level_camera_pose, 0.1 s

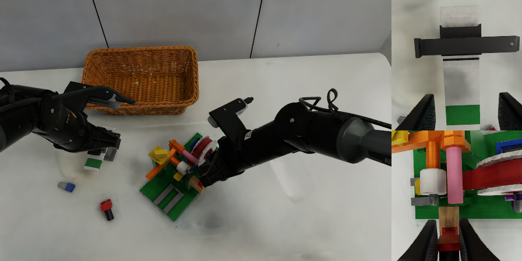R 21 567 257, -60 80 7, 60 39 70, 15. L -218 569 313, 5 96 26, 98 0 -20, 45. Camera 684, 0 85 52, 100 0 0
R505642314440580507560539570015 L445642328505596526598500480045

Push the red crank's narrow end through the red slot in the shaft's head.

R505644314440580507560539570000 L445642328505596526598500480046
